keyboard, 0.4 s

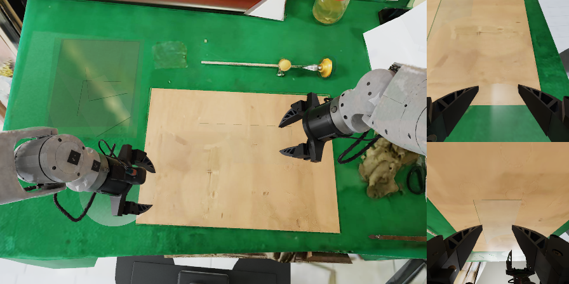R 159 685 241, -50 86 2, -4 0 -100, 60. L -150 734 133, 47 88 -2, -5 1 -100, 85. Camera 750, 0 95 32, 100 0 0

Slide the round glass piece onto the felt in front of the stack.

L> a22 f3 s1
